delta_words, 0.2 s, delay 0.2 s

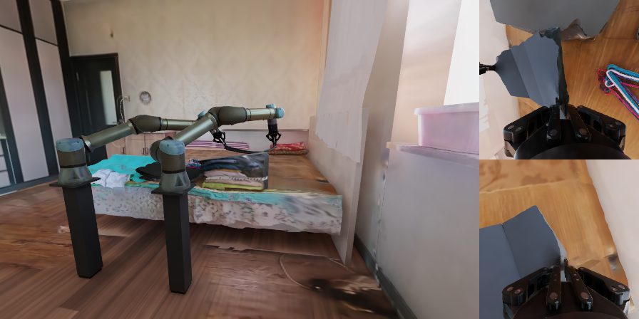R 292 180 1658, 17 98 13, 90 -10 -42, 10. L -134 184 1739, 57 80 16, -82 57 4, 11. Camera 438, 0 18 98, 100 0 0

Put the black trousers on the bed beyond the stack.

R right 2 down 26 away 9 tipaway 0 close 10 L right 2 down 22 away 8 tipnear 1 tipright 1 close 11
